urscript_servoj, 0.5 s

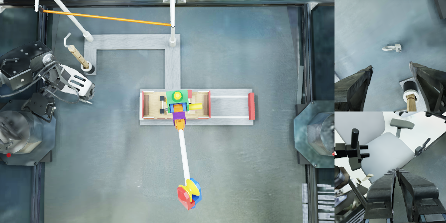R joints 11 -63 41 43 62 -40, -164 -315 349, -72 53 -44, 62 78 -7, 0. L joints 44 -11 45 165 -65 -14, 122 274 72, -25 -7 -96, 40 90 -17, 55. Camera -3 4 857, 8 2 -100, 1 -100 -2
servoj([0.1868, -1.0987, 0.7171, 0.7444, 1.0852, -0.6907]) # right
rq_move(255) # right
servoj([0.7632, -0.1848, 0.7859, 2.8800, -1.1376, -0.2381]) # left
rq_move(10) # left

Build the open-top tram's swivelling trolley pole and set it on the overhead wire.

servoj([0.1838, -1.0987, 0.7171, 0.7455, 1.0862, -0.6927]) # right
servoj([0.7715, -0.1471, 0.8099, 2.8512, -1.1240, -0.2373]) # left
rq_move(6) # left
